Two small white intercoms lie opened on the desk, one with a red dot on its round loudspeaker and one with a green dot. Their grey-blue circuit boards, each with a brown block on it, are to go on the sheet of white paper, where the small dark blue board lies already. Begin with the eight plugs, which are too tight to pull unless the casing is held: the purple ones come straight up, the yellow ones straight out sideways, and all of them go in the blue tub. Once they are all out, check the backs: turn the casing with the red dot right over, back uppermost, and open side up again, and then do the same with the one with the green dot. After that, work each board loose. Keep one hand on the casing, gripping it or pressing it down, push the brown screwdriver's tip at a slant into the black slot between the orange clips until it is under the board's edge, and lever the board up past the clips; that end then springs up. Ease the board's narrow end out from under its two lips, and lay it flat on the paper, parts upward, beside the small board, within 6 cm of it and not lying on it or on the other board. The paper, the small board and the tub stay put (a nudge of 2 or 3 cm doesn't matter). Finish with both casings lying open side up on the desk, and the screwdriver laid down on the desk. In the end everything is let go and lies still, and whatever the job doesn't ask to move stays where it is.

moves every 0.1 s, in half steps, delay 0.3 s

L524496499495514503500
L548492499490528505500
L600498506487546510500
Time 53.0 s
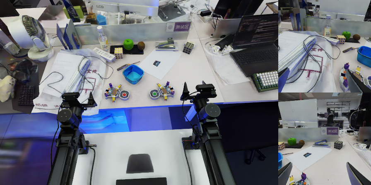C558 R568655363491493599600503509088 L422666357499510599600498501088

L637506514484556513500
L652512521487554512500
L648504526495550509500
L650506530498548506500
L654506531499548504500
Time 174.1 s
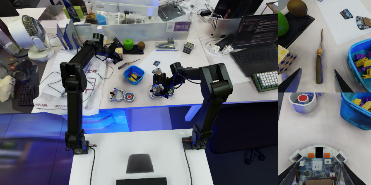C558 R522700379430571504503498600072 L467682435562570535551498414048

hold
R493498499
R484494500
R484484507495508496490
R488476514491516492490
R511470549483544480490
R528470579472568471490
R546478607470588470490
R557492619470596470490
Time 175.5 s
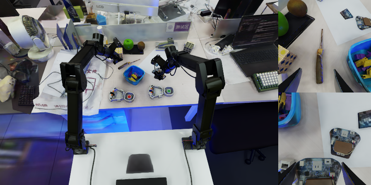C558 R531695409464590527572508569072 L467682435562570535551498414048

R567522619512608492490
R555524593517592496490
R544522569518576497490
R529516543514550499490
R518512525511530499490
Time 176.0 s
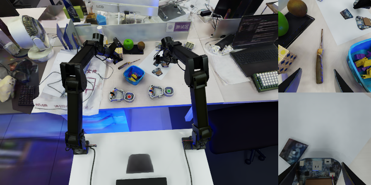C558 R545701438503590543600500494072 L467682435562570535551498414048

R510502513507514498490
R507494511506506500490
R505496507
R502496504
R502494504
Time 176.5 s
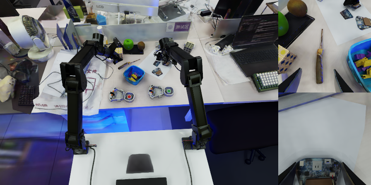C558 R549705446517587546594500465072 L467682435562570535551498414048

R502496504
R503496503
R503496503
R503496503
R502496501
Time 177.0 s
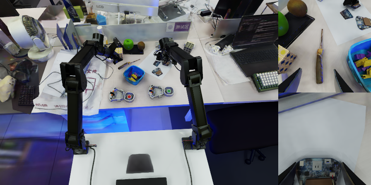C558 R549705446517587546593501464072 L467682435562570535551498414048

hold
hold
R502498501501500498516
R502498501501500498516
R500498500501500498514
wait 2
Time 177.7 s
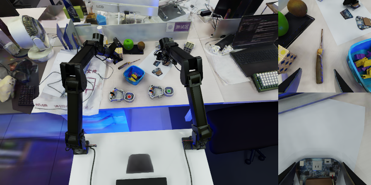C558 R550705446518587547593501464085 L467682435562570535551498414048

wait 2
R498474493500498500500
R496450486500494500500
R486412457500486500500
R477392428499478502500
R468396410499476502500
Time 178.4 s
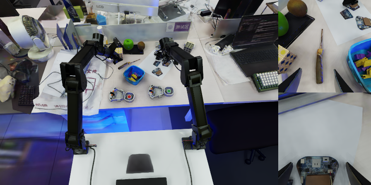C558 R550703446518586547593500464086 L467682435562570535551498414048

R468410408499478502500
R477446425497484500500
R484468445497490500500
R490490471
R495500488
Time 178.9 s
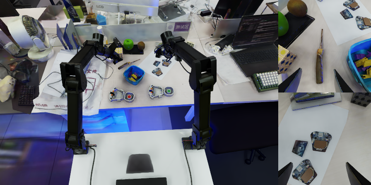C558 R545677427510586550598501479086 L467682435562570535551498414048

R495506496
R497504497
R497504497
R497504497
R496504499
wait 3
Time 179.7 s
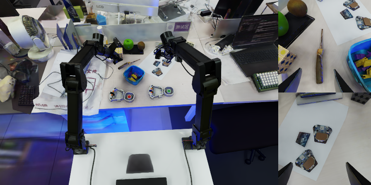C558 R544676424510586550598501480086 L467682435562570535551498414048

hold
hold
hold
hold
hold
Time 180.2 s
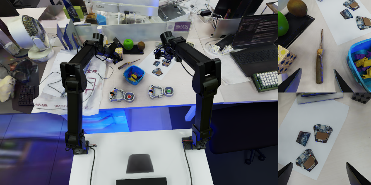C558 R544676423509586550598501480086 L467682435562570535551498414048

hold
hold
hold
hold
hold
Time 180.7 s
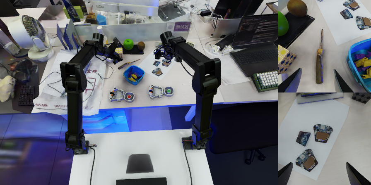C558 R544676423509586550598501480086 L467682435562570535551498414048

hold
hold
hold
hold
hold
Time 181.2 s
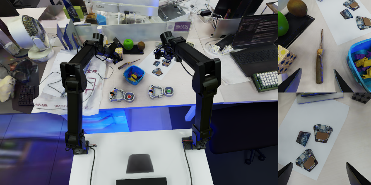C558 R544676423509586550598501480086 L467682435562570535551498414048

done
